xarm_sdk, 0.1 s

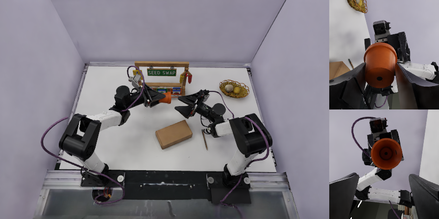R 325 -64 211, 52 85 10, -1 13 -99, 83. L 351 24 219, 47 -88 -5, -19 -16 97, 49. Camera -149 10 974, 50 0 -87, 1 -100 1
right.set_servo_cartesian([325.1, -64.2, 210.8, -84.0, 4.3, -30.8])
right.set_gripper_position(775)
left.set_servo_cartesian([350.9, 24.4, 218.9, 93.1, -14.3, 27.3])
left.set_gripper_position(456)

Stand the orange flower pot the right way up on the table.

right.set_servo_cartesian([325.4, -63.4, 209.0, -84.3, 4.3, -31.0])
right.set_gripper_position(784)
left.set_servo_cartesian([350.5, 24.8, 221.0, 92.7, -14.8, 27.5])
left.set_gripper_position(317)
